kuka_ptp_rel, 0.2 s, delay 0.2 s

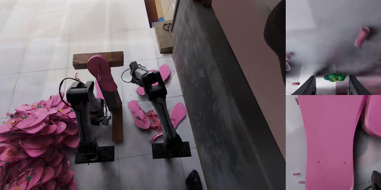R joints 19 150 107 -37 14 48, 497 -79 82, 24 -17 -96, -51 -86 2, 97. L joints 0 137 39 10 -30 95, 248 295 14, 3 49 -87, -100 7 0, 39. Camera -112 -48 1089, 46 -3 -89, -6 -100 0

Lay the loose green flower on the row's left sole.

R: GRIP(98.2)
L: PTP_REL {A1 -0.01, A2 -0.21, A3 -0.09, A4 -0.13, A5 0.05, A6 0.03}
L: GRIP(12.5)
